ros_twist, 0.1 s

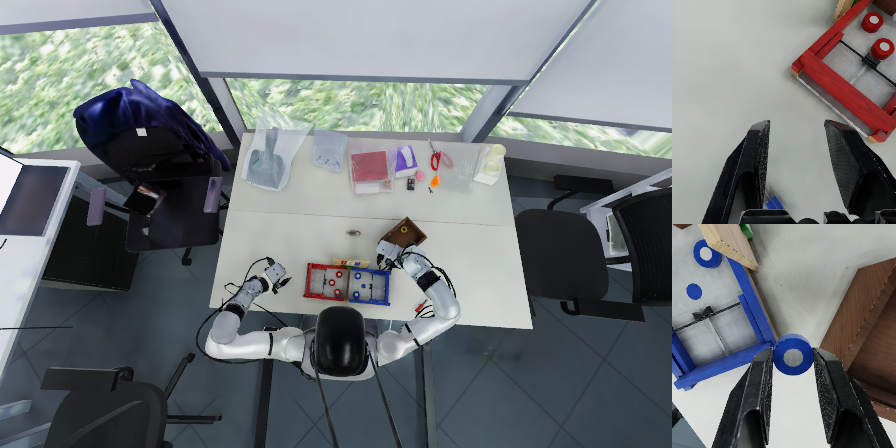R 285 -173 104, 9 25 -96, 91 -42 -3, 25. L 221 202 91, 45 -54 -71, -76 -65 1, 37. Camera 70 26 1122, 32 0 -95, 5 -100 1

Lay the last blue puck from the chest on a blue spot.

right_twist: {linear: {x: -0.108, y: 0.101, z: -0.036}, angular: {x: -0.01, y: 0.02, z: 0.45}}
right_gripper: {position: 0.000}
left_twist: {linear: {x: 0.000, y: 0.000, z: 0.000}, angular: {x: 0.00, y: 0.00, z: 0.00}}
left_gripper: {position: 0.038}
